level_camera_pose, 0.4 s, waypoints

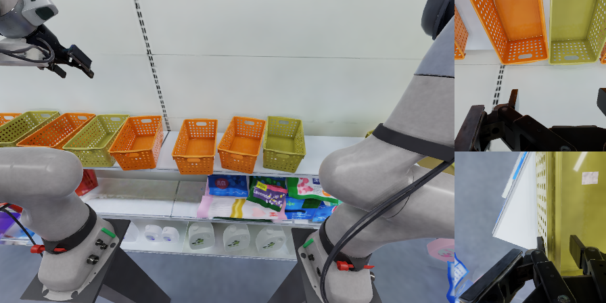R 790 477 558, -9 99 11, -44 -14 89, 34. L -469 227 600, 3 87 49, -100 1 5, 88. Camera 622, 0 68 74, 100 0 0
R697619390491599511456486589034 L383557400503587549400501505088

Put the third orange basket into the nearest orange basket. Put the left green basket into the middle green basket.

R698613389491599511456486589034 L386560400502589546400500504082
